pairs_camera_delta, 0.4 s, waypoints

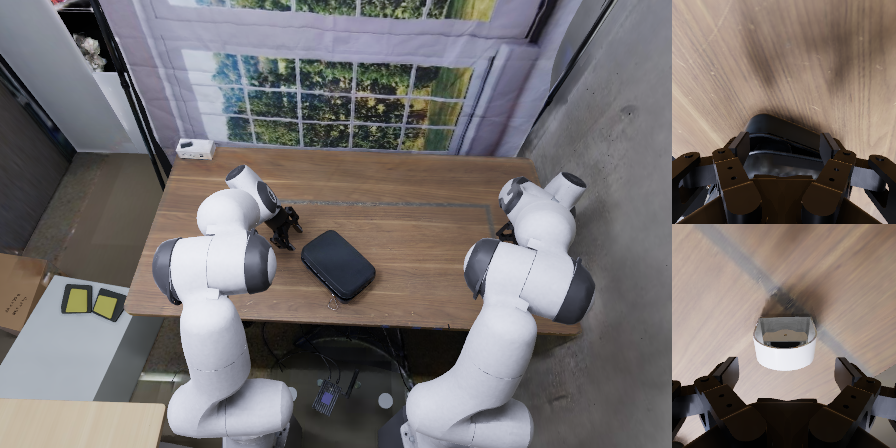R 558 101 1275, -20 66 72, 67 63 -40, 85. L -138 49 1340, 44 59 67, 30 -80 51, 64. Camera 1251, 1 -53 -85

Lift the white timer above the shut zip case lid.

R: position x=-2 y=+6 z=+9 rotation rx=+0.0 ry=+0.0 rz=-0.1 grip=-1 | L: position x=+32 y=+2 z=-54 rotation rx=+0.2 ry=-0.9 rz=-0.5 grip=-59
